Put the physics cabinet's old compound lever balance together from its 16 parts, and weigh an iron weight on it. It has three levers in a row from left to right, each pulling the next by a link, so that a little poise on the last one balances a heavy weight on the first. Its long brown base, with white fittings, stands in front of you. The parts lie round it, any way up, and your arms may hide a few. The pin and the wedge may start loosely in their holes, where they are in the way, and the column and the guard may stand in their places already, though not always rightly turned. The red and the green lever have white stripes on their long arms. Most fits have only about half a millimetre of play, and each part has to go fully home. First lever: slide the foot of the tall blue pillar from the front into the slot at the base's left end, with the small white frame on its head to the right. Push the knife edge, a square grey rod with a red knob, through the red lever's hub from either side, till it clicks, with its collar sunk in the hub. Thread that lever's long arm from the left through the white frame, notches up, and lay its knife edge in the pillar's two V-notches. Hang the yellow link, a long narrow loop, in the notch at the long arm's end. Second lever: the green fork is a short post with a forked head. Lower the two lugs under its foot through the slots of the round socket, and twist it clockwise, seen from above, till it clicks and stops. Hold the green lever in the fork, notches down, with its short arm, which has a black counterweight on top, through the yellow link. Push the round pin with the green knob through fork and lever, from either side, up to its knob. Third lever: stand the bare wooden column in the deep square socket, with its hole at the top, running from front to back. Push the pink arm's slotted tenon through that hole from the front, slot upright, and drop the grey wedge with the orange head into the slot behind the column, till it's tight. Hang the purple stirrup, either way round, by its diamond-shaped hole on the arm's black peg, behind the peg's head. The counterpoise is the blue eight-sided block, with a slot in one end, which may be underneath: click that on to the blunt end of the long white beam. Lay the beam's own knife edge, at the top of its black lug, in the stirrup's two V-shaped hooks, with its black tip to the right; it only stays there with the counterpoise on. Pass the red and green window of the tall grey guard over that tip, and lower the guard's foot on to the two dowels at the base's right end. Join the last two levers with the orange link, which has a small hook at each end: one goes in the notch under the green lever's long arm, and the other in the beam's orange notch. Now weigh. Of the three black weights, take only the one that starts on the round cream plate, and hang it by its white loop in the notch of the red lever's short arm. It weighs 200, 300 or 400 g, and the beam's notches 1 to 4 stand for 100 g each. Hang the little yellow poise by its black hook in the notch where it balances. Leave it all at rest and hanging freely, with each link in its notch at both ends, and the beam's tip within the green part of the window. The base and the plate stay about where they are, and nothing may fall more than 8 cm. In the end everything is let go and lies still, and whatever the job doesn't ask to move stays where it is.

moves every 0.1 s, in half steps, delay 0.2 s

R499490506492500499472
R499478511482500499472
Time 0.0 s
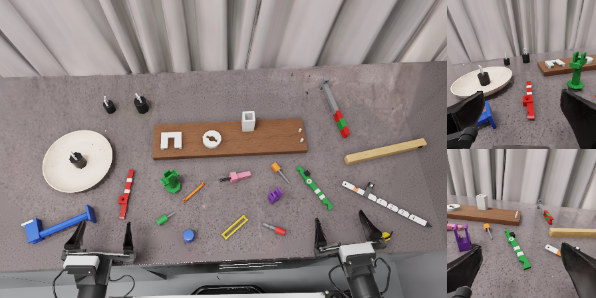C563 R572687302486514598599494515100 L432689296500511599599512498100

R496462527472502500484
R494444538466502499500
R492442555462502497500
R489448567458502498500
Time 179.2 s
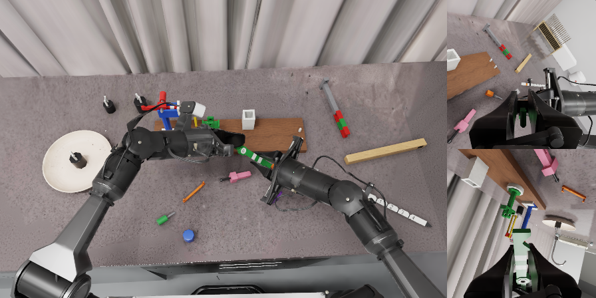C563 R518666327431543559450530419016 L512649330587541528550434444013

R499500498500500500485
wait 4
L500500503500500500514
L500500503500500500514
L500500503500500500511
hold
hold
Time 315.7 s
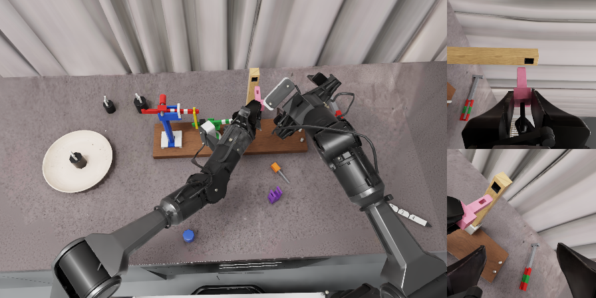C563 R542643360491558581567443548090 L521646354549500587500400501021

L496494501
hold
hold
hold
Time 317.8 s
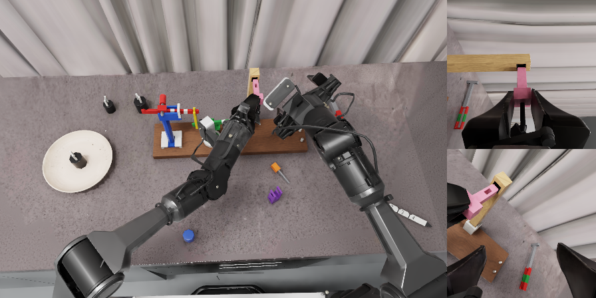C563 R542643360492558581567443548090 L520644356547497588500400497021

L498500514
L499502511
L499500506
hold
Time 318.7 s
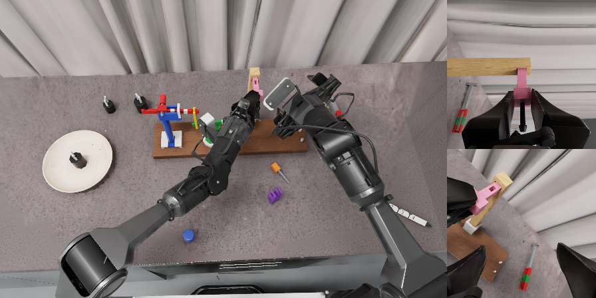C563 R542643360492558581567443548090 L520644359547498588500400497021

L497498510497498500490
L497498510
L497498512
L496498514
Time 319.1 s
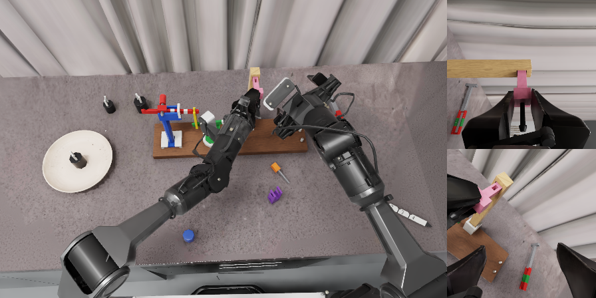C563 R542643360492558581567443548090 L521644360546498589500400498021

L496498508
hold
hold
hold
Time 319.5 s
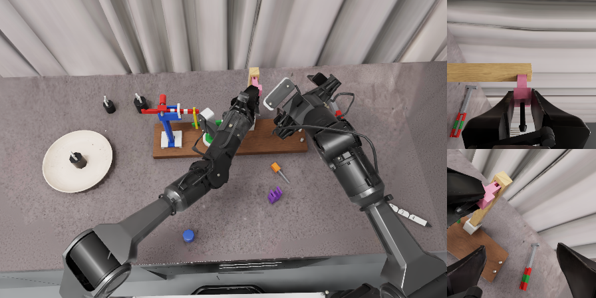C563 R542643360492558581567443548090 L520644362545499589499400499021

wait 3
L499498506
L499498511
L498498514
L498500514
L499498511
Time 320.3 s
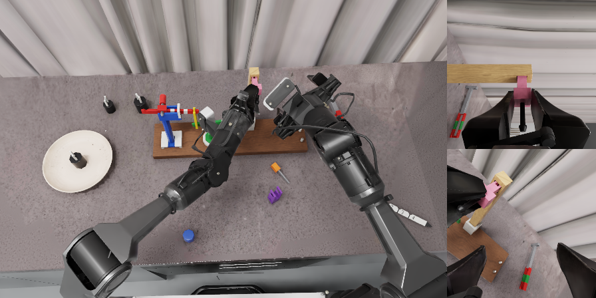C563 R542643360492558581567443548090 L520644363545499589499400499021

L499500511
L499500508
L499500506
hold
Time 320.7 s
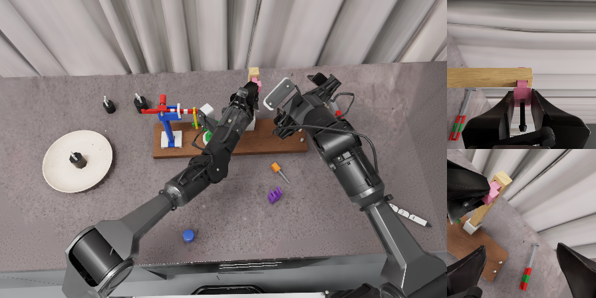C563 R542643360492558581567443548090 L520644365545499589500400499021

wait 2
L499498506
L499498511500498497490
L499498511
L497498510
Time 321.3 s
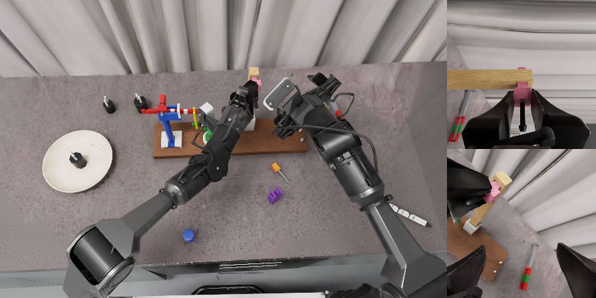C563 R542643360492558581567443548090 L520644366545499589499400499021

L497498510
L497498512
L497498512
L496498511
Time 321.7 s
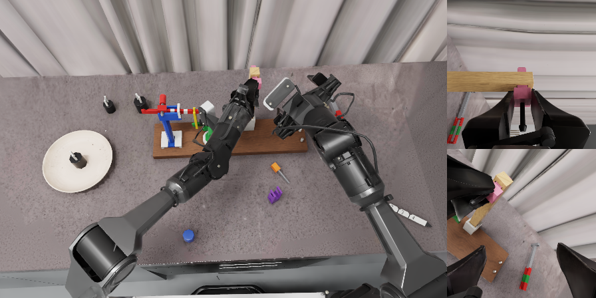C563 R542643360492558581567443548090 L520644367545499589499400499021

L496498508
L497498505
L495498504
L495498504
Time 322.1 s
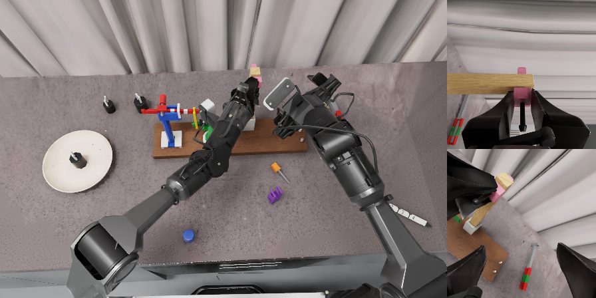C563 R542643359492558581567443548090 L520644368546499589499400499021

L497498502
L497498502
L497498502
L497498502
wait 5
L500500503
L502500503498500501490
hold
hold
hold
hold
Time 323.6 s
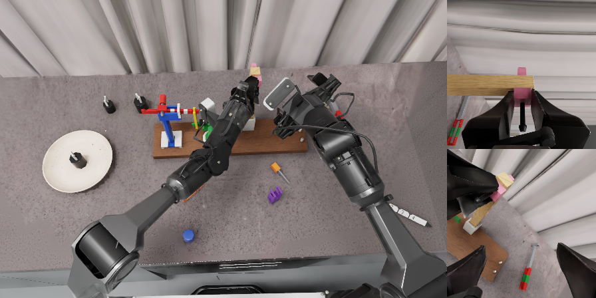C563 R542643359492558581567443548090 L520644369545499589499400500021

hold
L503500498
L505500496
L505500496501502502514
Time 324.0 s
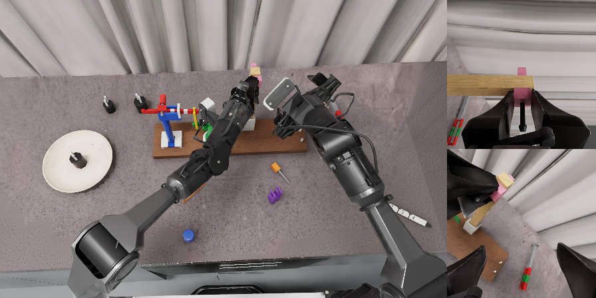C563 R542643359492558581567443548090 L520644369545499589499400500021

L505500496500502500512
L505500496500502500510
L505502493
L508504491
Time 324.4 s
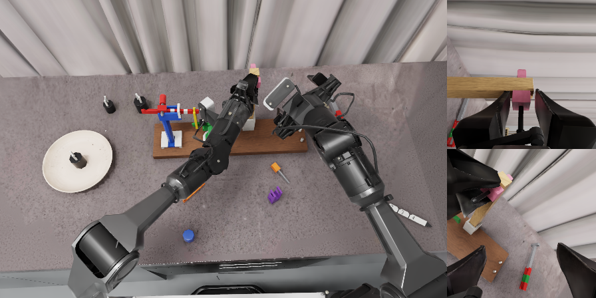C563 R542643359492558581567443548090 L519644370545499589499400500032

L508504491
L507504492
L507504492
L505504493
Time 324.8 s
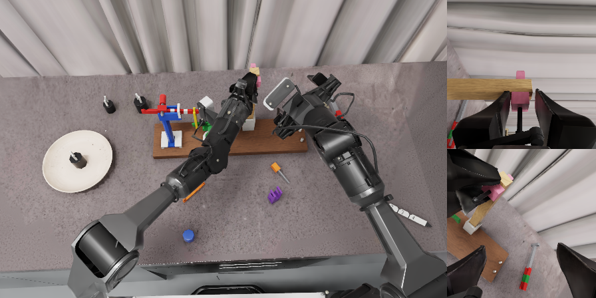C563 R542643359492558581567443548090 L519644370545499589499400499032

L503502495
hold
hold
hold
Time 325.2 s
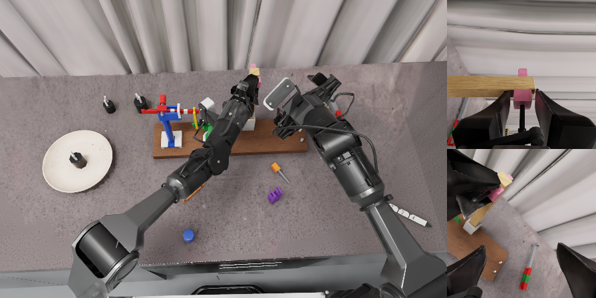C563 R542643359492558581567443548090 L520644369545499589499400500032

hold
R503524490491500502460 L497498492
R504546482484500502460 L493500485
R506570472474500503463 L489500476
R508582468470502504483 L485498471
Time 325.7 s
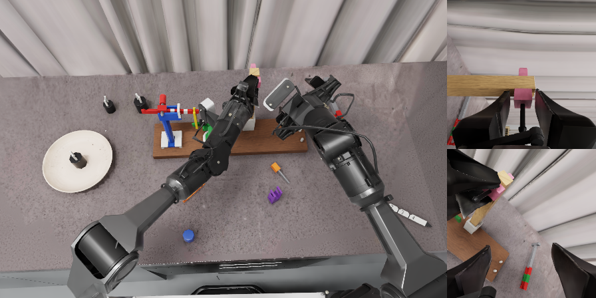C563 R542644359491559580567444549066 L520645369546500589500400500032

R510582467470502504494 L482496471
R507584467468502505500 L480496472
R507586467467504506500 L479498471
R505584468467504506500 L482498471
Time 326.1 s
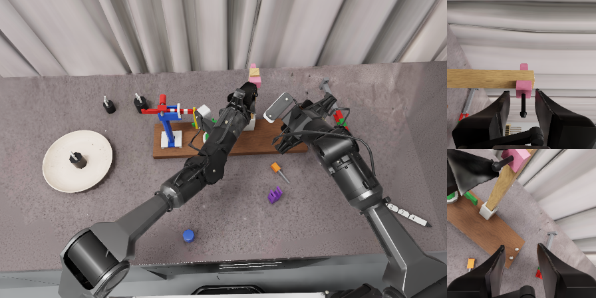C563 R542656354491570570569453556040 L518645364546501589500400501032

R502588468464506506500 L488498482
R501592466459508507500 L493500495
R500586472462508507500 L497502502
R498594471459510507500 L498504504
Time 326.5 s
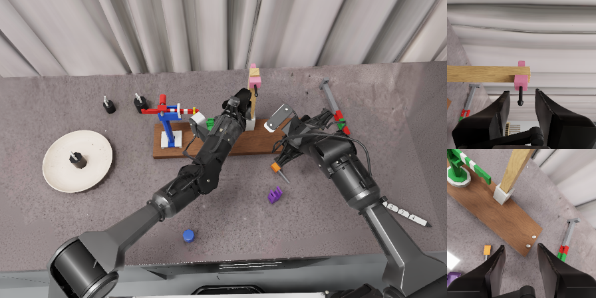C563 R543668348490580559572465560040 L515644359546500589500400500032

R496598472458510508500 L499504506
R496586472462510507500 L499504506
R496580475462512507500 L499504506
R494570477464512506500 L501506504
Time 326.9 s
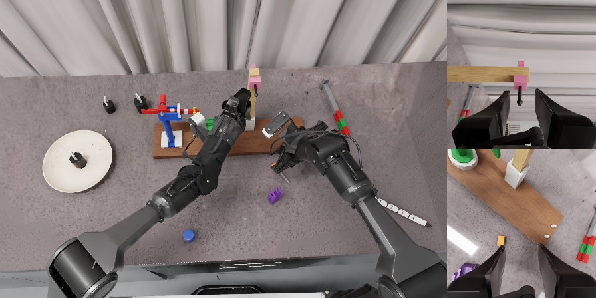C563 R543680345489589545575478562040 L515644359546499589499400500032

R494566479467510506500 L502506503
R494556479471510505500 L502506503
R495540484478508505500 L501506502
R493534485480506503500 L501504502
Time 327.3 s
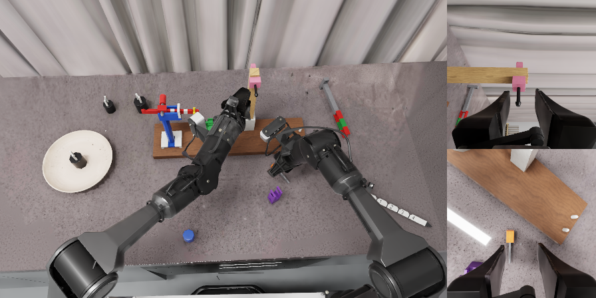C563 R542690343489594533578488561040 L515643359546499589499400499032

R492532486478504502500
R492532486478504502500
R490530485480504503500
R490528485480504503500
